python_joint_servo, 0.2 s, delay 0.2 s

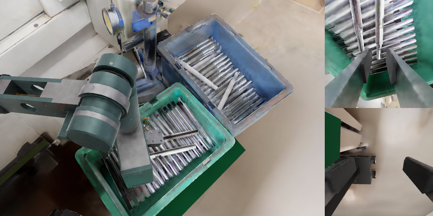R joints -70 73 100 -112 17 134 -5, 426 -415 173, -1 1 -100, 3 -100 -1, 80. L joints -128 -101 159 -83 -35 105 -27, 403 32 127, -4 -2 -100, -76 -65 4, 23. Camera 289 -81 668, 39 19 -90, 46 -89 1
right.servo_j([-1.222, 1.282, 1.742, -1.953, 0.298, 2.336, -0.088])
right.gripper.move(0.080)
left.servo_j([-2.229, -1.760, 2.777, -1.456, -0.612, 1.833, -0.467])
left.gripper.move(0.023)

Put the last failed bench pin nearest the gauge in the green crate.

right.servo_j([-1.226, 1.278, 1.745, -1.955, 0.299, 2.335, -0.090])
left.servo_j([-2.214, -1.780, 2.746, -1.453, -0.583, 1.857, -0.445])
left.gripper.move(0.020)
